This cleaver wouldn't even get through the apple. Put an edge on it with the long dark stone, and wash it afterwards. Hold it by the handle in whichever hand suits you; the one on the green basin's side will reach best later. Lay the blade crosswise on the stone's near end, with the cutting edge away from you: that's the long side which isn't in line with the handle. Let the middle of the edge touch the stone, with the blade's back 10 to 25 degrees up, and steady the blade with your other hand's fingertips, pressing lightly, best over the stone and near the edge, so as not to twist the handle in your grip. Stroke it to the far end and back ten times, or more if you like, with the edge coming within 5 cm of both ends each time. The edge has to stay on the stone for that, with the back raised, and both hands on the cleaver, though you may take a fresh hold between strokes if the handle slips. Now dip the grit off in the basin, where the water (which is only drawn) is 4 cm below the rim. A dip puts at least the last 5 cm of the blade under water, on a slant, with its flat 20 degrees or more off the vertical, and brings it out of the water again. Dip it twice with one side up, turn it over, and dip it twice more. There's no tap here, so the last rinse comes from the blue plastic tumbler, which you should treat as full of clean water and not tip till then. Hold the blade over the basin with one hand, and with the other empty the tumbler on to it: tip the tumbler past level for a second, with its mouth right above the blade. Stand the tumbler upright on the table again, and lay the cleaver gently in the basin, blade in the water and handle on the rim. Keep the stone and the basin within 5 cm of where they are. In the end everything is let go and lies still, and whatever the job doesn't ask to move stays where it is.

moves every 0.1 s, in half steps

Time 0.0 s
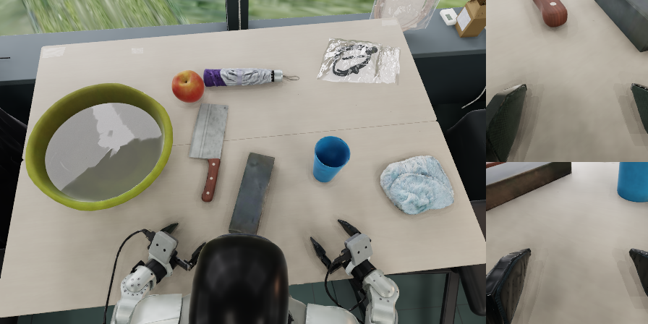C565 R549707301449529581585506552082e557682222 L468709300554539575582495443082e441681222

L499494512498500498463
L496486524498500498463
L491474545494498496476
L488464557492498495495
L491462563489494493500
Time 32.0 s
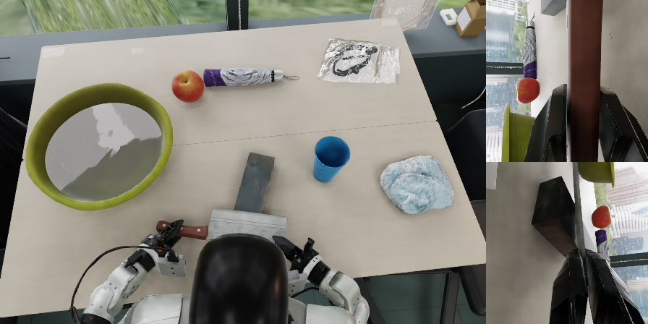C565 R516698292429523566505408538004e543690224 L463701302558532575497593462019e426671229

R496502480 L498494480
R511502537 L513492537
R522504577 L522496573
R524506580 L522500575
R524506580 L524500574
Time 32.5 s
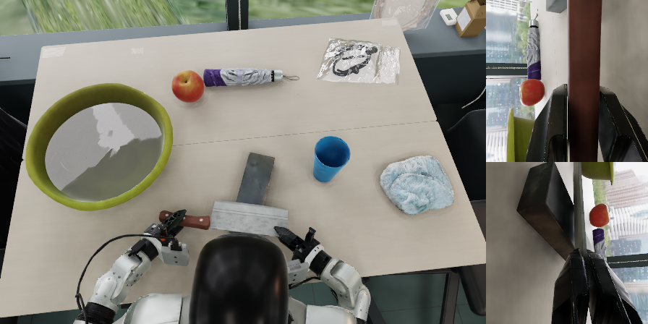C565 R518698301428523566503407536002e546692231 L465700312558531575496593464018e426674235

R524506580 L524502574
R524506580 L524502572
R524506576 L521502569
R521506567 L521502559
R518506555 L518502547
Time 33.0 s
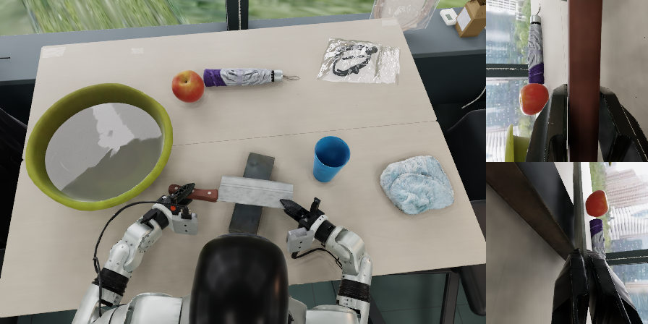C565 R522698317428523565503407537002e551693246 L470700328558532575496593463018e427681250

R515508535 L512500527
R512508529 L510500521
R512506529 L512500521
R512506531 L512500523
R512506527 L512500519
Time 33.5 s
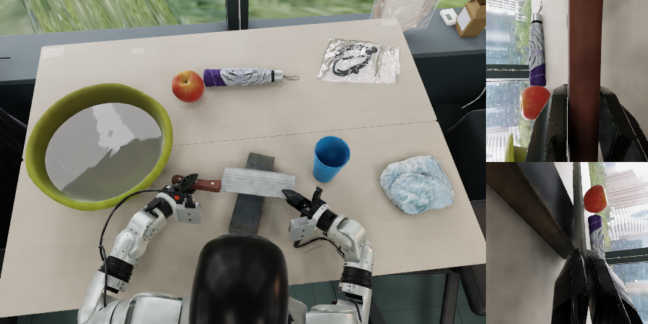C565 R523698322428523565504407537002e553692251 L471700333558532575496593463018e429682256

R512506525 L509498515
R512506523 L509500515
R510506523 L509498515
R512506523 L509498515
R509506517 L509498509
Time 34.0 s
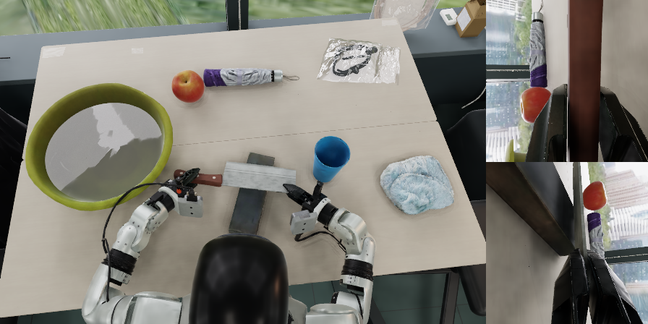C565 R524698326428523565504407537002e554691255 L472700337558532575496593463018e430683259

R509506513 L506498504
R507506509 L506500500
R507506509 L506498500
R507506508 L506498500
R507506508 L506498500
R507504509 L506498500
R507506508 L506498500
R507504508 L506498500
R498504478 L498500470
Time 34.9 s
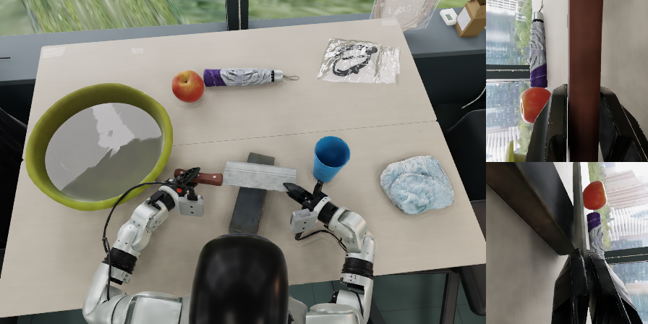C565 R524698326428523565504407537002e554691254 L472700337558532575496593463018e430682258

R492506448 L491500442
R484504429 L486494423
R482504425 L484492421
R482502423 L484490421
R482500425 L484488425
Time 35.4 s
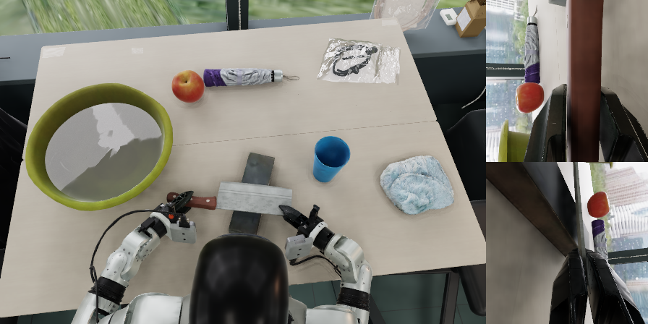C565 R521699311429523566505407538004e550693239 L468702320558533574497592462019e426678244

R482498423 L484488425
R482500421 L482488425
R480500421 L482490425
R480500423 L482490427
R480500423 L482492427
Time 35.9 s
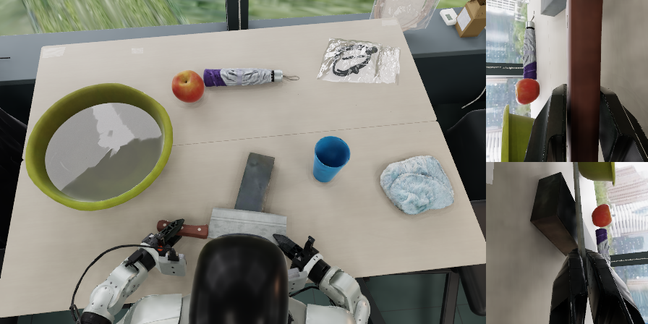C565 R517699295429524566505408538004e544690224 L464701304559532574497592462019e426670230

R494502478 L497492482
R509502533 L511492537
R520502573 L520496573
R522506577 L522500575
R522506577 L522502575
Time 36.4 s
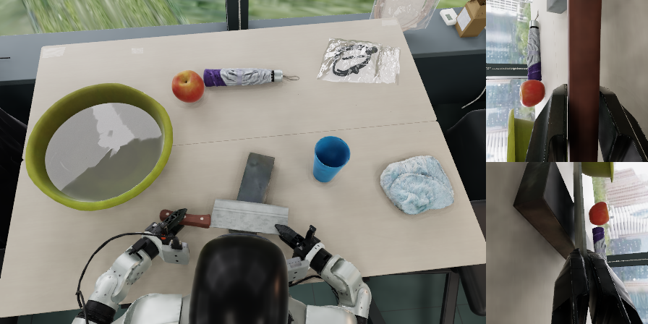C565 R518698302429523566503407536002e547692231 L466700312558531575496593464018e426674236

R522506577 L522502575
R522506577 L522502573
R522508577 L522502575
R524508576 L524502574
R524508578 L524502574
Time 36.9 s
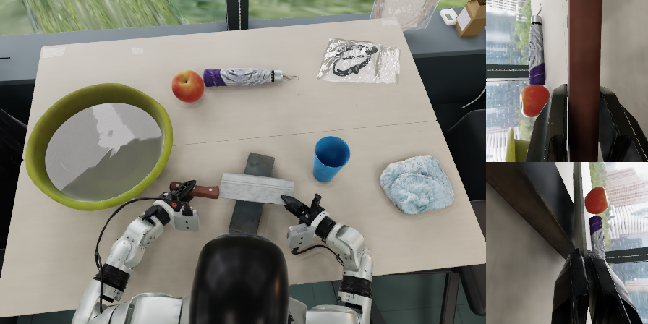C565 R523698320429523566504407537002e552692247 L470700330558532575496593463018e427681252

R524508578 L524502574
R510508521 L507502517
R495510464 L493504460
R482504427 L484496425
R482502421 L482494421
